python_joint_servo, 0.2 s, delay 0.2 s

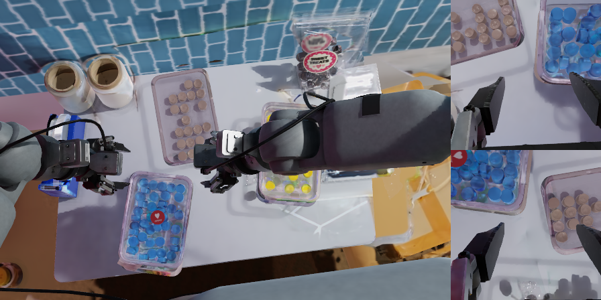R joints -5 60 -83 91 47 -27 0, 336 50 127, 14 43 -89, 99 -12 9, 71. L joints 53 -43 7 -85 15 0 57, 350 205 125, 6 -44 -90, -99 10 -11, 61. Camera 110 36 1221, 22 -3 -97, -12 -99 0
right.servo_j([-0.089, 1.050, -1.450, 1.593, 0.827, -0.480, 0.001])
right.gripper.move(0.071)
left.servo_j([0.929, -0.755, 0.126, -1.486, 0.253, -0.002, 1.000])
left.gripper.move(0.061)

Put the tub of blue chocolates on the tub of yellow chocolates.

right.servo_j([-0.182, 1.050, -1.451, 1.723, 0.911, -0.557, 0.239])
right.gripper.move(0.070)
left.servo_j([1.017, -0.659, 0.118, -1.553, 0.238, -0.073, 0.982])
left.gripper.move(0.060)
